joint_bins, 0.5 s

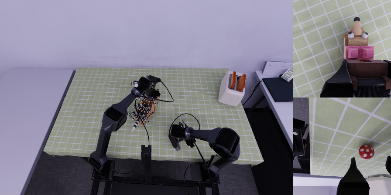R joints 54 91 -41 -30 67 -39, 181 -219 54, 21 -52 -83, 93 37 0, 55. L joints -32 125 -115 3 62 -9, 455 26 117, 31 -15 -94, -42 -91 1, 63. Camera -195 18 1016, 57 4 -82, 3 -100 -2

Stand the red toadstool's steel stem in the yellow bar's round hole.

128 128 128 128 128 128 139 128 128 128 128 128 128 57
